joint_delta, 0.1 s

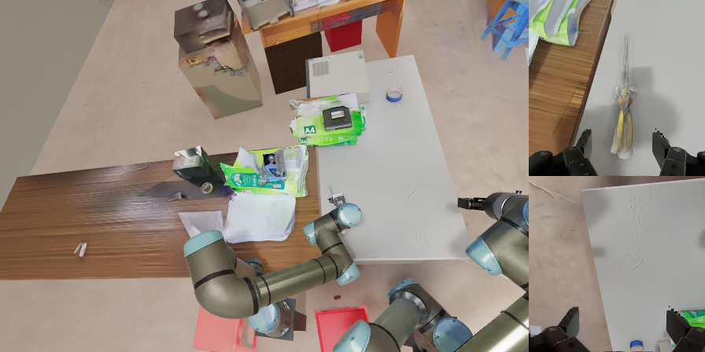R joints 44 -126 111 -96 -70 -41, 377 -374 425, 47 0 -88, 1 100 0, 87. L joints 30 -91 123 -126 -71 104, 412 38 152, 32 11 -94, 31 -95 0, 65. Camera -21 18 1359, 45 27 -85, 12 -96 -24

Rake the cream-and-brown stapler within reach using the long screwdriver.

L500500500500500500499
